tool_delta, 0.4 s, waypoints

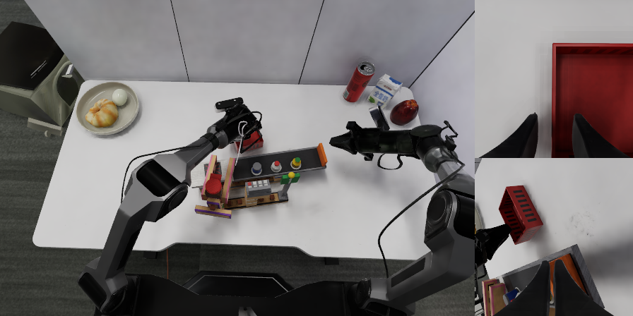R 265 721 381, -69 64 34, 58 77 -28, 0. L -16 803 446, -10 94 32, 96 0 28, 24. Camera 859, -1 91 42, 100 1 0

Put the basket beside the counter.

R500500500500500500501 L504497530500501500499
